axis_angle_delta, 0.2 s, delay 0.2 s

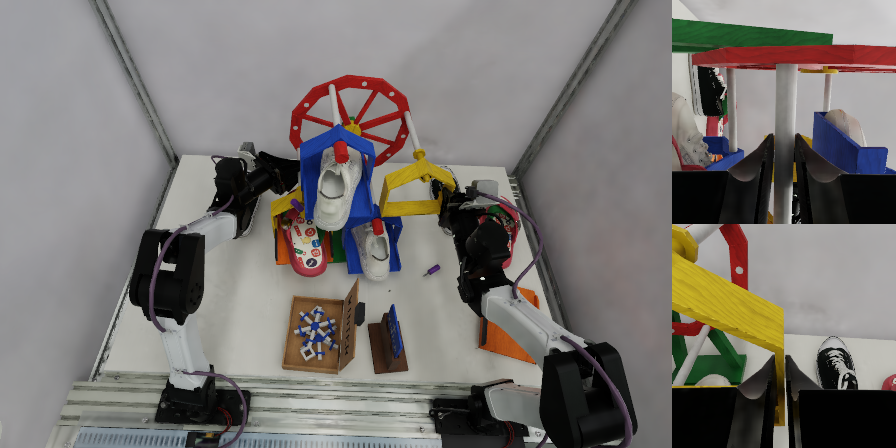R 424 -222 280, 98 12 15, 13 -99 -2, 5. L 510 117 250, 71 -71 1, 3 4 100, 14. Camera -127 33 931, 57 0 -82, 3 -100 3

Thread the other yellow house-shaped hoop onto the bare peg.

right position: 1.5 0.2 0.1; rotation: -0.96 -0.23 0.16 1.3; gripper: 0.0
left position: 0.0 -0.2 0.1; rotation: 0.12 -0.90 -0.41 0.4; gripper: 0.0
